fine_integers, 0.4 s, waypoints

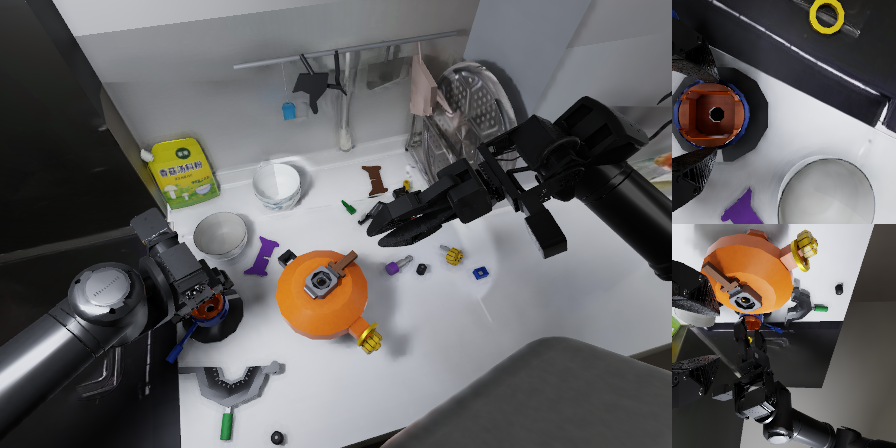R 417 -61 289, 1 87 -49, 0 49 87, 40. L 492 258 61, 24 11 -96, 41 -91 0, 66. Camera 143 81 766, 54 -15 -83, -26 -97 0
41736,-6090,28896,29,27103,15763,4006,49194,25761,6116,-29916,-6394,-4084,6582

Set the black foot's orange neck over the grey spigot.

41730,-6081,28880,47,27110,15742,4034,49070,25765,10924,-29932,-6352,-4075,2419
